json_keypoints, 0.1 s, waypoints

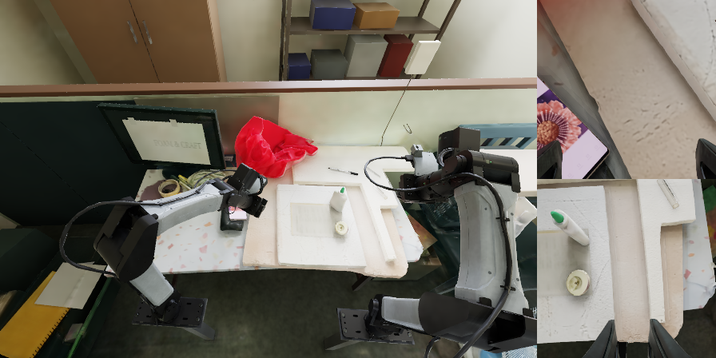R 270 -348 319, 46 1 -89, 1 -100 -1, 21. L 346 84 125, 48 -25 -84, -49 -87 -2, 81. Camera -122 6 814, 65 3 -76, 6 -100 1
{"right": {"points": [215.2, -349.2, 425.3, 269.9, -327.2, 318.8, 270.2, -368.3, 318.4]}, "left": {"points": [288.8, 114.4, 225.6, 321.2, 40.3, 123.6, 370.9, 128.6, 125.5]}}

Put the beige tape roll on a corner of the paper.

{"right": {"points": [215.4, -349.2, 425.3, 270.3, -327.2, 318.8, 270.4, -368.8, 318.5]}, "left": {"points": [301.9, 215.2, 235.3, 341.7, 138.9, 136.1, 386.4, 236.0, 136.9]}}
